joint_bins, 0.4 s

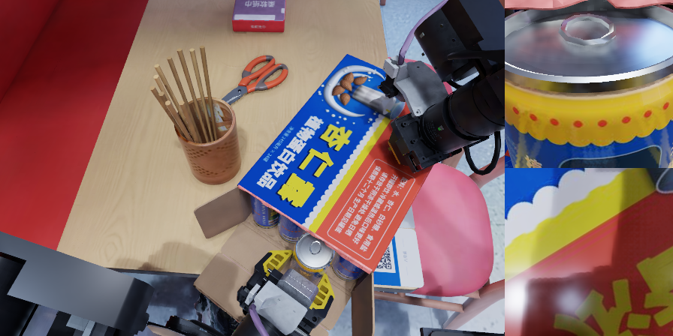R joints 30 77 61 -54 0 1, 255 -167 152, 30 16 -94, 48 -88 0, 0. L joints -101 115 25 72 -68 -15, 93 -32 81, 84 -52 -12, -53 -85 -4, 50. Camera -39 6 581, 50 8 -86, 8 -100 -5

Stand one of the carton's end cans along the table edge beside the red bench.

128 128 128 128 128 128 0 128 128 128 128 128 128 91
